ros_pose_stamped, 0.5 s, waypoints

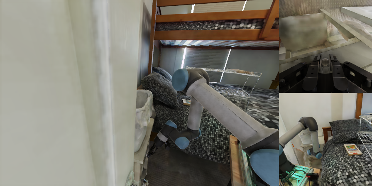R 550 49 -242, 29 49 -82, -38 84 37, 17. Camera 260 558 456, 59 -73 -34, -77 -63 4
pose: {position: {x: 0.5503, y: 0.0495, z: -0.2424}, orientation: {x: -0.156, y: 0.941, z: 0.231, w: 0.193}}
gripper: {position: 0.0172}

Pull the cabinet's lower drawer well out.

pose: {position: {x: 0.5302, y: 0.0402, z: -0.2425}, orientation: {x: -0.156, y: 0.941, z: 0.231, w: 0.192}}
gripper: {position: 0.0052}
